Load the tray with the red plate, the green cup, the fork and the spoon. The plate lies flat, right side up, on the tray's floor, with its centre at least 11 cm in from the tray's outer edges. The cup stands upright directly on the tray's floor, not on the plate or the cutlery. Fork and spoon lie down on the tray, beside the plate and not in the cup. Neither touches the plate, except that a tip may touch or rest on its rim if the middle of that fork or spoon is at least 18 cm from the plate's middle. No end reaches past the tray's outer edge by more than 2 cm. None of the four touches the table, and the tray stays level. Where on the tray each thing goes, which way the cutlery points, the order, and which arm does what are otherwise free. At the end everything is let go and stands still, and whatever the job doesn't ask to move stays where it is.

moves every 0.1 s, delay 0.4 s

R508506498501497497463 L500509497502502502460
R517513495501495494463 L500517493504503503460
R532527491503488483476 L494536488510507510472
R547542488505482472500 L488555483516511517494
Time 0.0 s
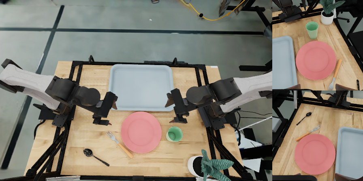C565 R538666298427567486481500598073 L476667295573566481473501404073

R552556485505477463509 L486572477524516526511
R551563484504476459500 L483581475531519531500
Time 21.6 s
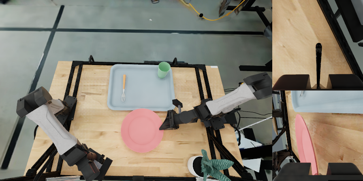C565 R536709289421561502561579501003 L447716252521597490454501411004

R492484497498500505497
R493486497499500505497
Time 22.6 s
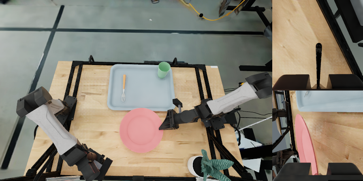C565 R535705289418557501557582500003 L447716252521597489454501411004

hold
R505506506500500497497
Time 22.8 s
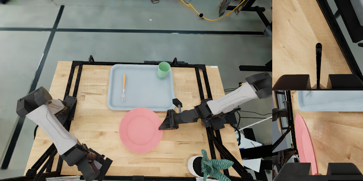C565 R534705289418557501557582500003 L447716252521597489454501411004

R510511510501500495497
R515513524501501492497 L500503508500497501497
R521517535502501488497 L501505517501494501497
R523515550502501486497 L505505534501486501497
R525513556502501484497 L509503550500479500497
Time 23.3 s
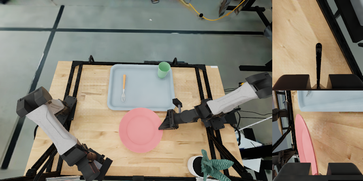C565 R534704290417556502556583500003 L447716252521597489454501411004

R524511561500501485497 L510499568501468500497
R520506561499500487497 L511497578501461500497
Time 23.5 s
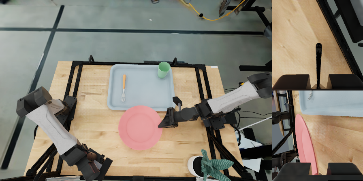C565 R533702295417556504556583498003 L447716253521597490454501411004

R518510559496500489497 L511497582501455500497
R517516556494500490497 L509499584502451501497
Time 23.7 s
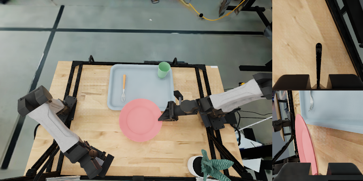C565 R535701307419558510558581496003 L448717260520598493463501407004

R515528549494500493497 L507500584502448502497
R513536542495500495497 L505501582502447502497
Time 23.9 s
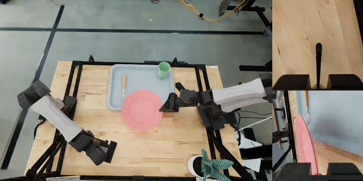C565 R537700325424562518562578491003 L452716275522597498489500401004

R510541528496498499497 L507501581501446502497
R506542519498497502497 L509501580501446503497
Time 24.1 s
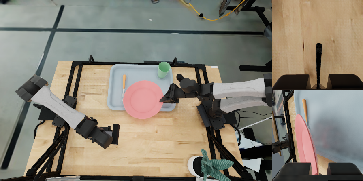C565 R538700335425563522562578488003 L455715286523597502509500400004

R507547506497496501497 L509500579501448502497
R510551498496496499497 L512500578501449502497
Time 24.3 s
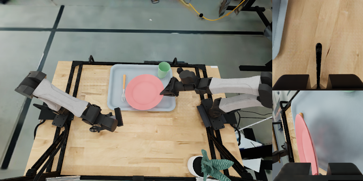C565 R541707347430567524565574483003 L459714303520597511544500410004

R507537494496496499497 L513501577501453501497
R509528493496497497497 L512502576501456502497
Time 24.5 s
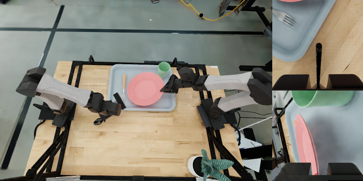C565 R541711351430567525565574482003 L460714313517597515563501423004

R513525491496498495497 L511506572501462502497
R515525490495499493497 L511510568501466502497
